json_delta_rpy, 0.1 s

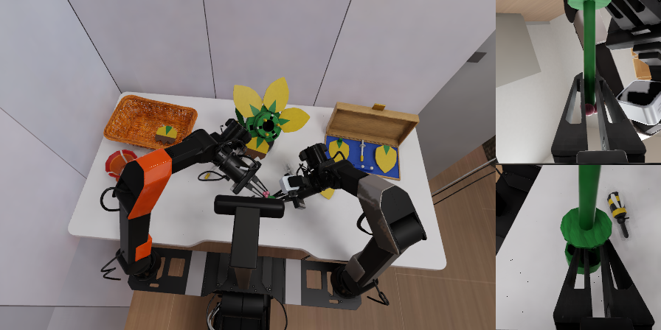R 193 -69 94, -23 78 -58, 95 32 5, 10. L 178 -40 177, -43 -78 -44, 78 -57 25, 9. Camera -106 -4 889, 46 2 -89, 8 -100 1

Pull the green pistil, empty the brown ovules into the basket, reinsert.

{"right": {"grip": 0.04}, "left": {"grip": 0.00}}
